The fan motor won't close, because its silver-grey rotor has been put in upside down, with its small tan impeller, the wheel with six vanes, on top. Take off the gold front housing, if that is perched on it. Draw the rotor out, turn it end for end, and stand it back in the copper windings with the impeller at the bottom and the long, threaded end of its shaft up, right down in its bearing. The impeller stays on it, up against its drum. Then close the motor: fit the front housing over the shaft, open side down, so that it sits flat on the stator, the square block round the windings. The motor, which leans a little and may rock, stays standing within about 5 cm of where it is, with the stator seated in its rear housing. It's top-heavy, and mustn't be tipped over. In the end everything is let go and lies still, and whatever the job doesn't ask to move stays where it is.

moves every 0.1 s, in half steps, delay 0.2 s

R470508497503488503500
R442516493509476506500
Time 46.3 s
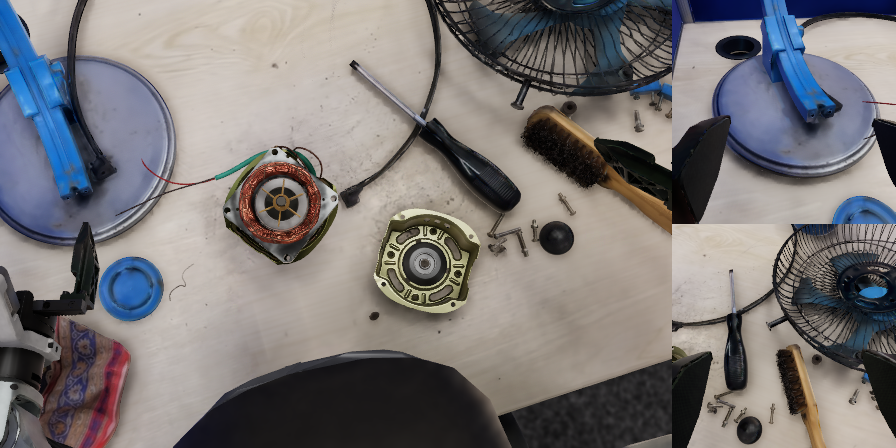C579 R557637302447560560578507562082e579631241 L437661283497530595600496504082e468653207

R436514494511474507500
R430512492513472505494
R422514493513468505494
R430512492511470505500e489514495
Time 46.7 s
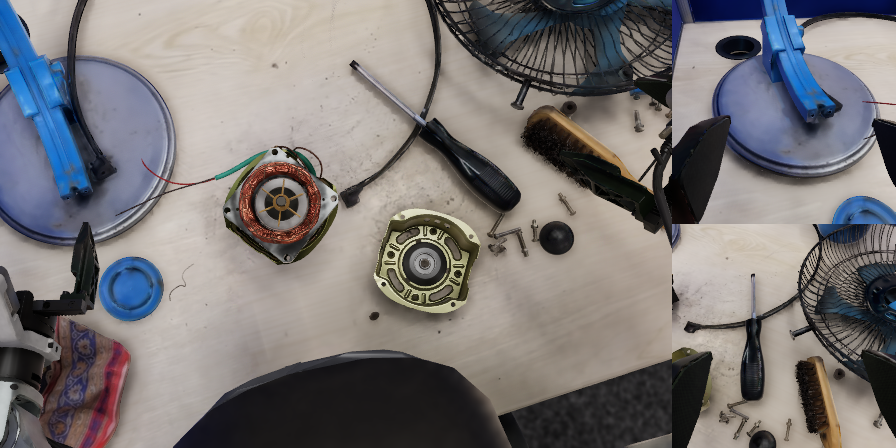C579 R549640302439556556572508569081e576635240 L437661283497530595600496504082e468653207

R428512492511470505500e489510495
R419514488512466509500
R430512490510472508500
R429510488510468508493
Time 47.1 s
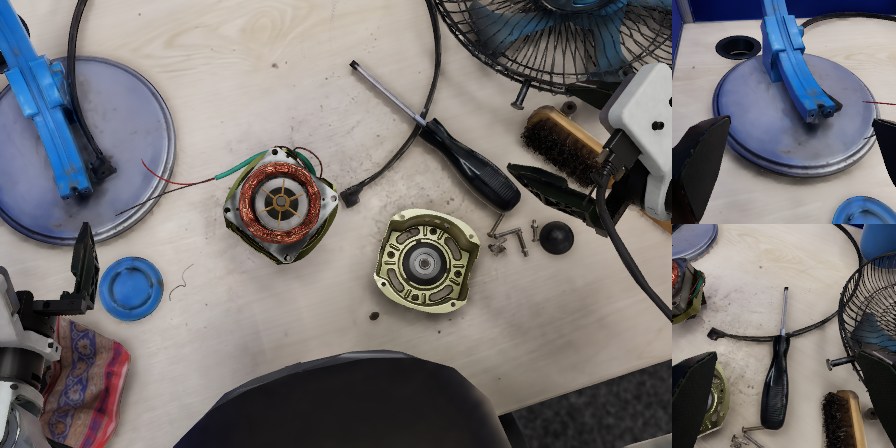C579 R538643301429551549559505580076e573638240 L437661283497530595600496504082e468653207

R423510485512464509493
R439508488510472508500
R440506484513472507500
R433504481514466509500
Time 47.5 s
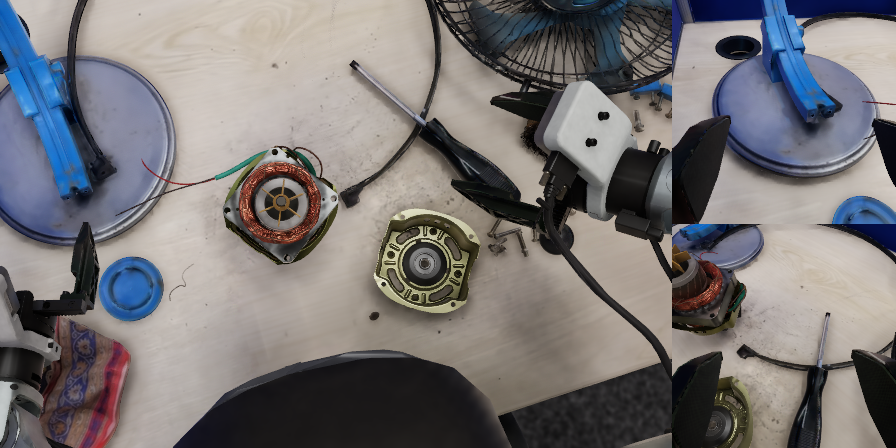C579 R525646299419544538543503590070e570640240 L437661283497530595600496504082e468653207

R422504474516460512500
R423502470516458512500
R448498478511470507500
R456496478511472507500
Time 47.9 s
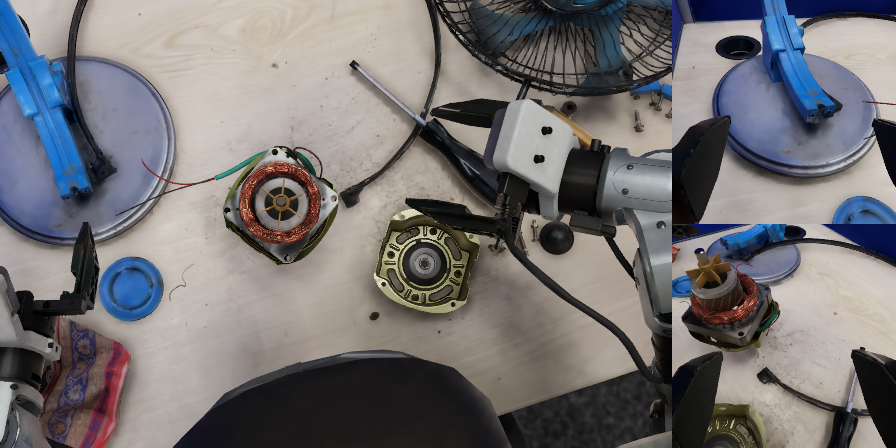C579 R514647296411537525526498597070e567642241 L437661283497530595600496504082e468653207

R456496478510472508500
R454496477510472508500
R467496484507480506500
R472494486507484506500
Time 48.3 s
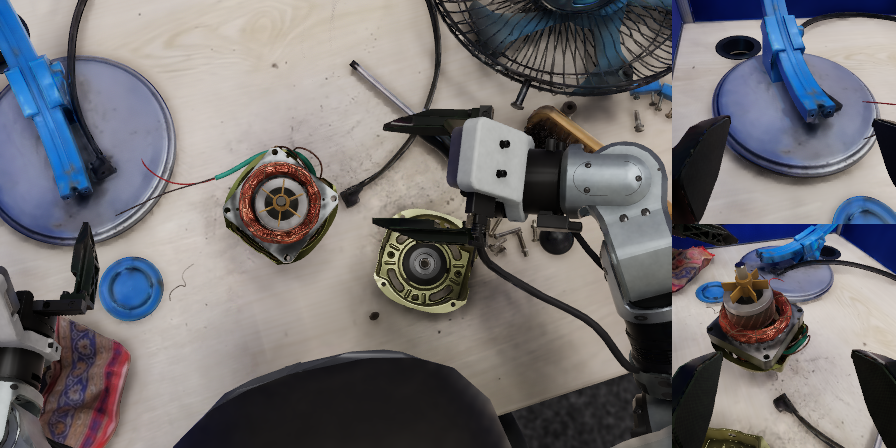C579 R507648293406533512511493599070e565643243 L437661283497530595600496504082e468653207

R474494486507484506500
R472492486506484508500
R476492488505486505500
R478492489505488505500e501496513
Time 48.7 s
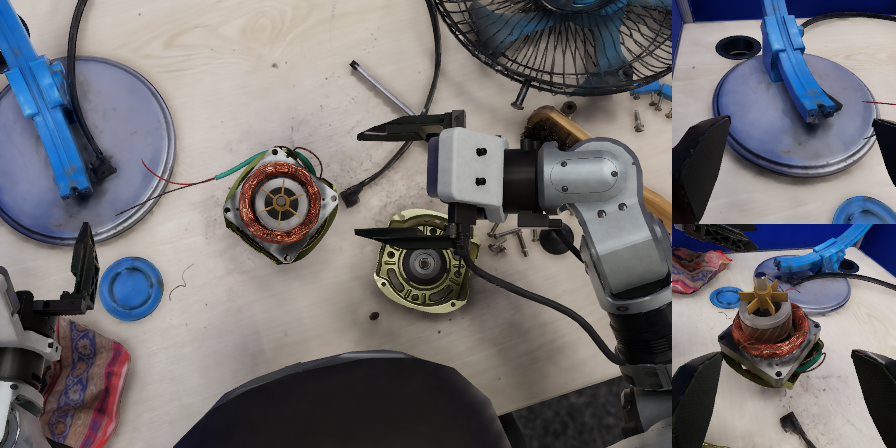C579 R503648291405531505502490600070e564643244 L437661283497530595600496504082e468653207

R478492489505488505500e503494513
R478492487505488507500
R478488489505488507500
R485488493503490507500
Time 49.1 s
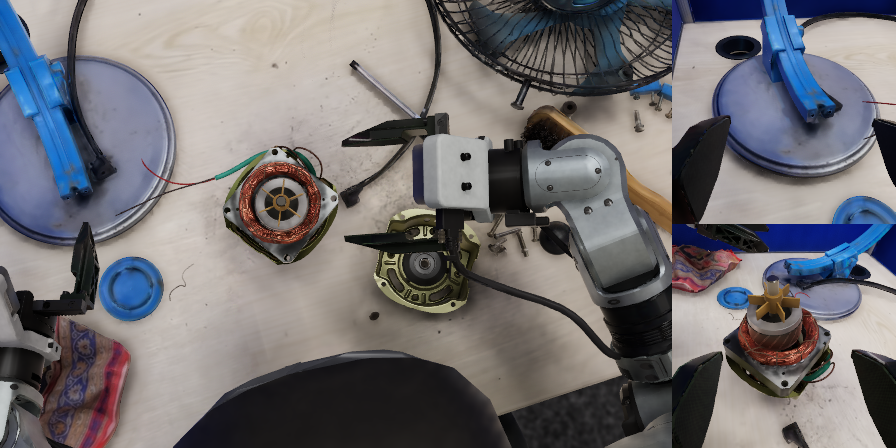C579 R500649289405531501497488599070e564643246 L437661283497530595600496504082e468653207

R489488493503494505500
R491488494501496504500
R491486494501496504500
R491486494501496504500
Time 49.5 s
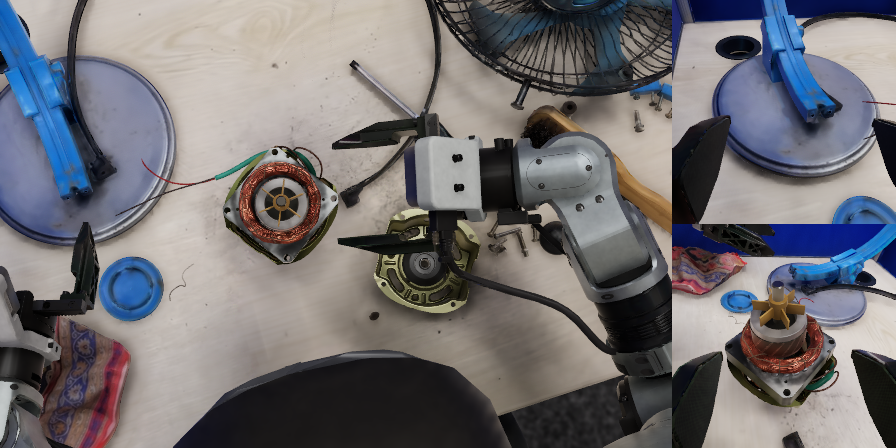C579 R499649289405530498494487599070e563643247 L437661283497530595600496504082e468653207

R491486494501496504500
R493488494501496504500
R497494497
R498496498
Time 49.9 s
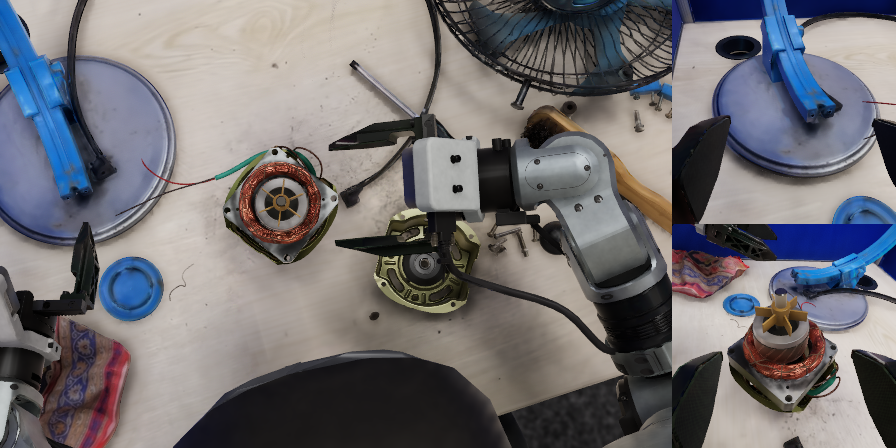C579 R498648289404529497493487599070e563643247 L437661283497530595600496504082e468653207

hold
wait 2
R484514498
R467528499
R459536501502502498494
